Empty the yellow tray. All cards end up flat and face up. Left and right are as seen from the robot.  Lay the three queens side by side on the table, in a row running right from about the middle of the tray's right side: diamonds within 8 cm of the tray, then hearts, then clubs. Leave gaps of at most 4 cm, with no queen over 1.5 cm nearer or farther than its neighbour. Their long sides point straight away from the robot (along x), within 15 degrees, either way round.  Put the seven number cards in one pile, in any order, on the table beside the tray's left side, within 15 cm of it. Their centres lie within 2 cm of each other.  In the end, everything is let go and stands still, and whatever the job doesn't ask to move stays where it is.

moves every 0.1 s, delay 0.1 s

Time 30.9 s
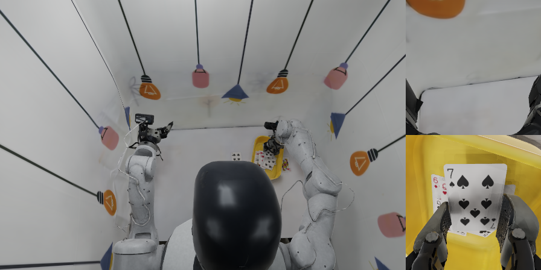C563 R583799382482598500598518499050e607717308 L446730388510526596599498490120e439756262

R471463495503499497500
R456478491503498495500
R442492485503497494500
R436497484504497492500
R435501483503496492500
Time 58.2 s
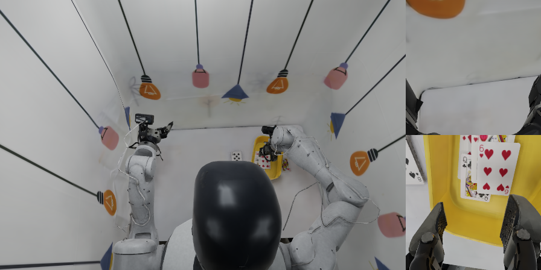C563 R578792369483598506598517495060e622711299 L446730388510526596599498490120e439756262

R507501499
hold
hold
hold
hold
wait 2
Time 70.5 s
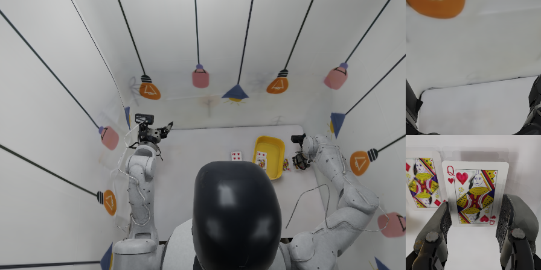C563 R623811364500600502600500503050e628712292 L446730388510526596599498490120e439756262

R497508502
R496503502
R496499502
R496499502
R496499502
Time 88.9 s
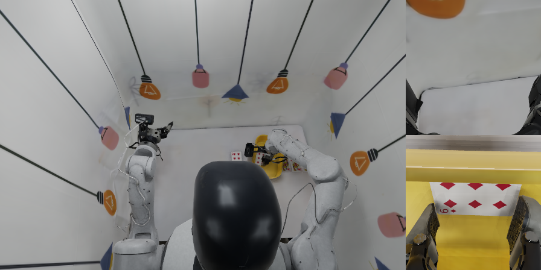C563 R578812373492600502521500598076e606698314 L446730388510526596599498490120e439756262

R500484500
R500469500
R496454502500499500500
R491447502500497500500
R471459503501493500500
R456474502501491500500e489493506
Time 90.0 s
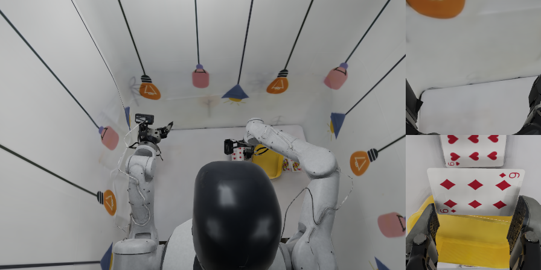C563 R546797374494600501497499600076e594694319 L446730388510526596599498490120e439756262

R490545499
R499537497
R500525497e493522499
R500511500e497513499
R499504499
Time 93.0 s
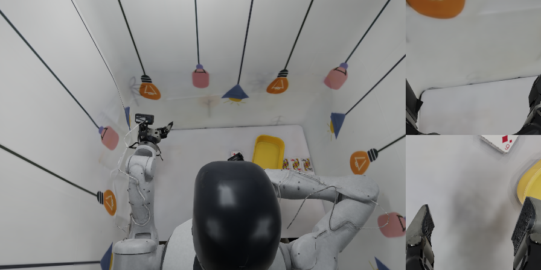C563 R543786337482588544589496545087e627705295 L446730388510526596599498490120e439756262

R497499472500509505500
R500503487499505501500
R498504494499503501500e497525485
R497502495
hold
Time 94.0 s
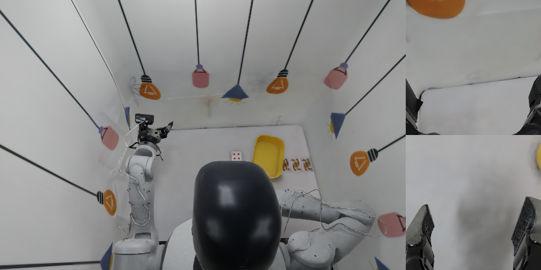C563 R542786330481587546593500538087e630722282 L446730388510526596599498490120e439756262

hold
hold
hold
hold
hold
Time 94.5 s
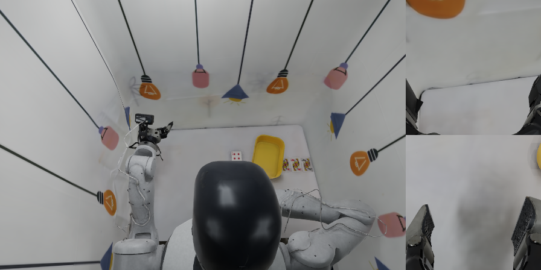C563 R542786330481587546593500538087e630722282 L446730388510526596599498490120e439756262

hold
hold
hold
hold
hold
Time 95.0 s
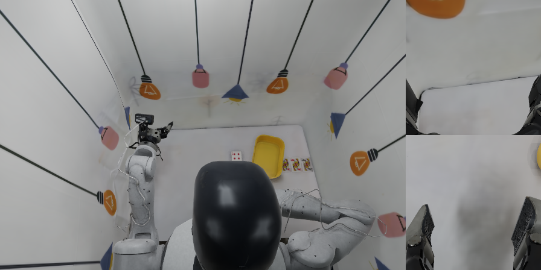C563 R542786330481587546593500538087e630722282 L446730388510526596599498490120e439756262

done
